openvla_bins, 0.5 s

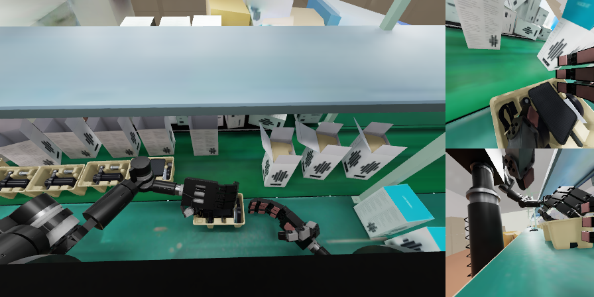R 194 324 757, -58 -70 -41, -71 20 67, 117, tips -38 84 166, 67 210 227, 65 235 200, 61 256 169. L -39 230 875, 39 85 37, -81 50 -29, 91, tips -27 -96 158, 8 -191 195, 1 -215 170, 1 -234 140. Base. Camera 938, 1 -61 -79

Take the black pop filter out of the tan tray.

128 128 128 128 128 128 255 128 128 128 128 128 128 128 128 128 128 128 128 129 129 129 128 128 128 172 129 128 128 119 136 122 120 136 123 118 137 123 128 128 128
